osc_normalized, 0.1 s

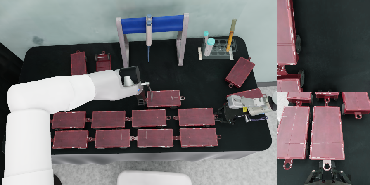R 399 -269 40, -4 70 -71, 100 6 0, 18. L 469 54 41, 2 -17 -98, 100 7 1, 17. Camera 142 2 886, 39 8 -92, 5 -100 -7

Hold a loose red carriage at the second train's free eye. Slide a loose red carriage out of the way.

[-0.001, 0.000, -0.016, -0.002, 0.001, 0.005, 1.00, 0.001, 0.000, -0.018, 0.005, 0.000, -0.029, 1.00]
